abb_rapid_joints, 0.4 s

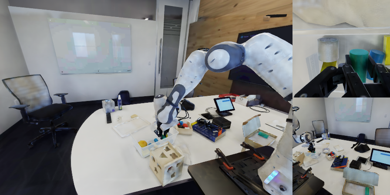R joints 37 52 -8 -107 -4 153 22, 521 269 71, 0 -15 -99, -20 97 -15, 30. Camera -149 619 671, 90 -28 -35, -29 -96 2
MoveAbsJ [37.0,51.7,-7.8,-106.7,-3.6,153.1,22.2], vmax, fine, tool0;
g_MoveTo 29.8;

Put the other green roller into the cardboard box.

MoveAbsJ [35.1,30.0,-10.3,-124.7,-5.1,150.7,17.5], vmax, fine, tool0;
g_MoveTo 0.0;
